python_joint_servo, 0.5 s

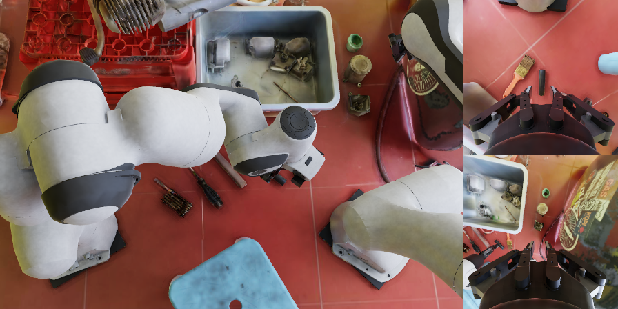R joints -24 -43 -25 -149 -17 108 -48, 339 -396 323, 0 1 -100, 21 -98 -1, 24. L joints -16 14 2 -136 -1 150 11, 149 -133 80, 0 0 -100, -79 61 0, 42. Camera -138 11 1185, 28 -3 -96, -1 -100 2
right.servo_j([-0.423, -0.749, -0.438, -2.597, -0.303, 1.878, -0.846])
right.gripper.move(0.024)
left.servo_j([-0.278, 0.239, 0.032, -2.378, -0.018, 2.612, 0.186])
left.gripper.move(0.042)

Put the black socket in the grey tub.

right.gripper.move(0.025)
left.servo_j([-0.272, 0.374, 0.026, -2.378, -0.028, 2.750, 0.196])
left.gripper.move(0.038)
